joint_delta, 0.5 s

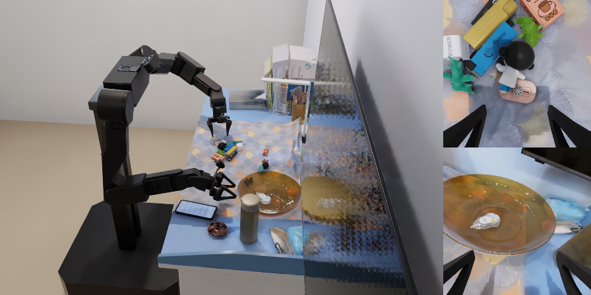R joints 3 11 4 -106 4 3 32, 449 -230 101, 94 1 -33, 10 -96 27, 99. L joints 36 -61 -62 95 49 -39 -43, 346 266 48, 11 -39 -91, -96 -28 1, 72. Camera 534 -1550 1217, -8 82 -56, 100 10 0

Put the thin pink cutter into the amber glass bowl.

L491518501486481499507501
